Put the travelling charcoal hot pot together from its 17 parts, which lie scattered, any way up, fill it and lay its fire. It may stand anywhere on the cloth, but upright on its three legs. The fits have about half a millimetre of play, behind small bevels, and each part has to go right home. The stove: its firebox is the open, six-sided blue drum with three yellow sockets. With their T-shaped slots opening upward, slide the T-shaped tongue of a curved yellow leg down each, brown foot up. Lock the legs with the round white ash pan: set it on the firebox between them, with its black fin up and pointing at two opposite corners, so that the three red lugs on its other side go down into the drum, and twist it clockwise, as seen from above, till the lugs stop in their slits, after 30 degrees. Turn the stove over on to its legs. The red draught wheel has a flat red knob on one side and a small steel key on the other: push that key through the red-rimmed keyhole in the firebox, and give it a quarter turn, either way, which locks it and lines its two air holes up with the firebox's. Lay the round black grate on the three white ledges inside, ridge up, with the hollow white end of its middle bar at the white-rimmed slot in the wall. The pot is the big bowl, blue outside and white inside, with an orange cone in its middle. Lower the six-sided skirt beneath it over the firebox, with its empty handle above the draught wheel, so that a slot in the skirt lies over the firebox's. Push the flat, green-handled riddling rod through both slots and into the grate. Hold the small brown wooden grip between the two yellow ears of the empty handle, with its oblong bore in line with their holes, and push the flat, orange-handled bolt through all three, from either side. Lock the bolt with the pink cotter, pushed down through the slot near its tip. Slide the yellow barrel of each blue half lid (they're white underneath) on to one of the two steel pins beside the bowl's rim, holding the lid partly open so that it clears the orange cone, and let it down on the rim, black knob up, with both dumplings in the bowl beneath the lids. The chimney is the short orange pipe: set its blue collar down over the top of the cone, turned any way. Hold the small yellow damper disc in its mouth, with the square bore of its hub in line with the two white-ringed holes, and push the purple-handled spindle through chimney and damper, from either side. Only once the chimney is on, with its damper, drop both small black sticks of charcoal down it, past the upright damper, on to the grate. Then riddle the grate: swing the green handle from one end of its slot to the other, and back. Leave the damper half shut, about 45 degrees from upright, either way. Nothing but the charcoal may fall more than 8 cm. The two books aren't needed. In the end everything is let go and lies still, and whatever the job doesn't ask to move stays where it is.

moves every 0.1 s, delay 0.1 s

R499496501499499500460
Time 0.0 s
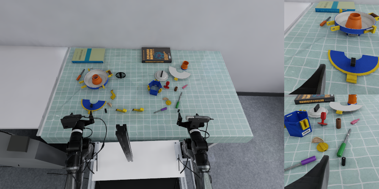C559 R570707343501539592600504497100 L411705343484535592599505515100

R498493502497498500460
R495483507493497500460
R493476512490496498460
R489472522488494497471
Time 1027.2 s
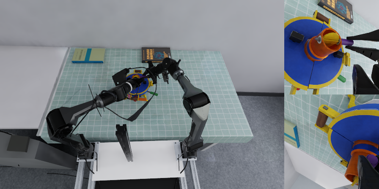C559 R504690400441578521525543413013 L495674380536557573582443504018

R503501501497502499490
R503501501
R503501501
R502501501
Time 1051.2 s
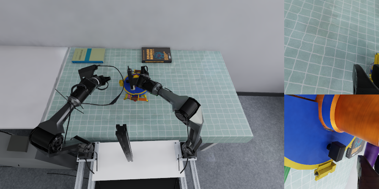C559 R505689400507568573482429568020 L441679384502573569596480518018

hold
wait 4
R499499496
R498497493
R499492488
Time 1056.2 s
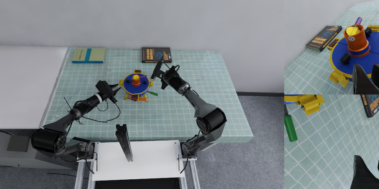C559 R539681392512578561542441568024 L467685376566525571558542431018

L509504484503508500500
L508504486502507500500
L506504489501505500500
L506504489501505499500
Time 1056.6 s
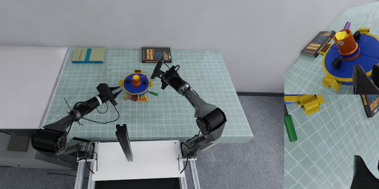C559 R539681392512578561542441568024 L470685373571522566553545428018

L505504488501505499500
L506504487501506499500
L504503490500504499500
L503503493500503499500
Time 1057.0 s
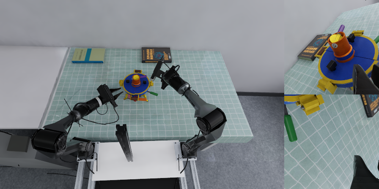C559 R539681392512578561542441568024 L471685370574521564550547427018

L502503495
L502503496
L502504496
L501504496
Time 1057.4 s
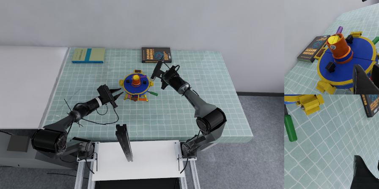C559 R539681392512578561542441568024 L471685370575520563549547427018

L501504496
L501503496
L501503497
L501504497
L502503496
L502503496
L501504497
L501504497
R499503499498500502500 L501503497
R499506498497501504500 L501503496
R495513494493503508500 L501504497
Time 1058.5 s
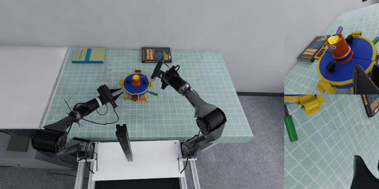C559 R539682392511579560544442569024 L471685369575520563549548427018

R492518491490504510500 L502504496
R489522489487505514500 L502503496
R487526487485506515500 L501504497
R485527487484506516500 L501504497
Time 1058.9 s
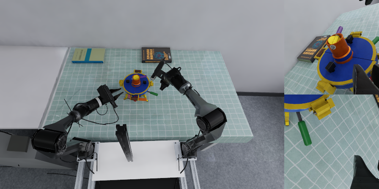C559 R537686389503585552555455570024 L471685369575520563549548427018

R483525487485506517500 L501503497
R482522488485507517500 L501503497
R481519489486507518500 L501504497
R481516491486507518500 L501503497
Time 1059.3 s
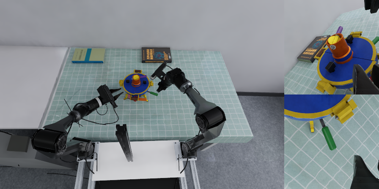C559 R532692384489592538569479570024 L471685369575520563549548427018

R481514491486507518500 L502503496
R481511493487507518500 L501504496
R480509494487508518500 L501504497
R480507496487508518500 L501503497
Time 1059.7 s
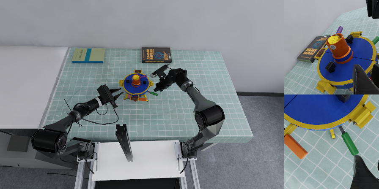C559 R526696382472592527577505563024 L471685369575520563549548427017

R481505497488508518500 L502503496
R482503499488509519500 L502504496
R483501500489509519500 L501504497
R483498503489509519500 L501504497
